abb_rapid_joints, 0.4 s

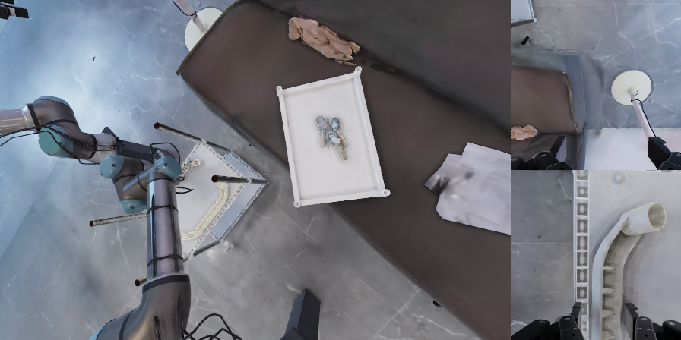R joints 160 -32 57 -111 -91 -110, 144 219 50, 0 -8 -100, 2 -100 8, 49. L joints 73 -126 111 -102 -82 -16, 372 637 522, 47 0 -88, -2 100 -1, 88. Camera 515 -282 875, -15 28 -95, 62 -72 -31
T_ROB_R: MoveAbsJ [160.5,-31.8,57.0,-111.1,-91.5,-110.0], vmax, fine, tool0;
T_ROB_R: g_MoveTo 48.5;
T_ROB_L: MoveAbsJ [72.9,-126.3,111.1,-102.1,-82.2,-16.4], vmax, fine, tool0;
T_ROB_L: g_MoveTo 87.6;

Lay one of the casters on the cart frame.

T_ROB_R: MoveAbsJ [160.5,-32.4,56.5,-110.0,-91.5,-109.9], vmax, fine, tool0;
T_ROB_R: g_MoveTo 48.4;
